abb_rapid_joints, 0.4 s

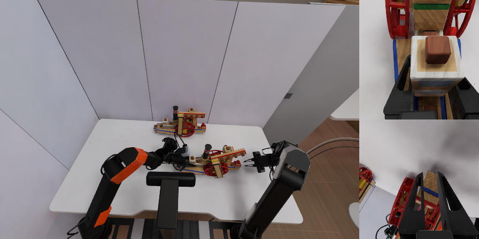R joints -33 116 -80 57 40 38, 315 -404 46, 26 56 -79, -90 -16 -41, 15. L joints -45 125 -67 -29 -39 21, 296 -109 66, 3 -92 -40, -100 -3 1, 31. Camera -100 -13 808, 70 -1 -72, 3 -100 4
T_ROB_R: MoveAbsJ [-33.0,116.3,-79.6,57.1,40.2,38.2], vmax, fine, tool0;
T_ROB_R: g_MoveTo 15.4;
T_ROB_L: MoveAbsJ [-45.4,124.9,-67.4,-29.4,-38.8,21.3], vmax, fine, tool0;
T_ROB_L: g_MoveTo 31.4;

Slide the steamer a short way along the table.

T_ROB_R: MoveAbsJ [-35.1,115.2,-75.5,56.4,41.4,41.7], vmax, fine, tool0;
T_ROB_R: g_MoveTo 16.0;
T_ROB_L: g_MoveTo 0.5;
